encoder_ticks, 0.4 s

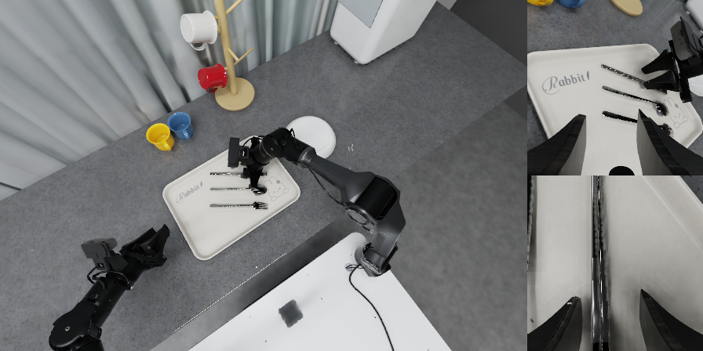R joints 18 111 -92 20 54 -46, 438 -121 23, 27 36 -89, 81 -59 1, 38. L joints 6 83 -64 -70 57 55, 361 164 169, 51 -71 -49, -50 -70 51, 38. Camera 155 -4 760, 29 -20 -93, -56 -83 0
2248,3307,1006,2270,2657,1528,38,2114,2995,1322,1251,2695,2676,38

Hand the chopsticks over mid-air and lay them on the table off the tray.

2253,3303,1033,2297,2635,1503,38,2114,2995,1322,1251,2695,2676,38
